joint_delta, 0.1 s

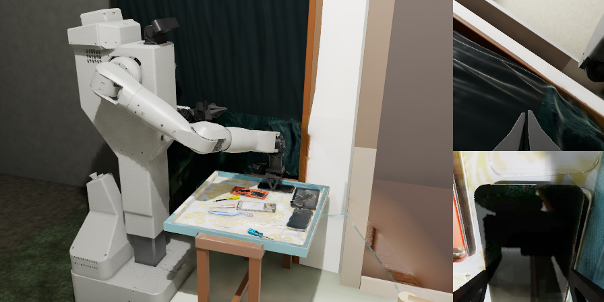R joints -61 0 90 57 34 27 73, 576 197 23, 1 -1 -100, 0 100 -1, 73. L joints -57 2 9 -148 -50 -10 -10, 303 261 344, 97 0 26, 22 -52 -83, 3. Camera 1020 -1649 877, -33 88 -34, 94 35 0

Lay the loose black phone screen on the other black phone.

R500501499497497504505515 L500500500500500500500499
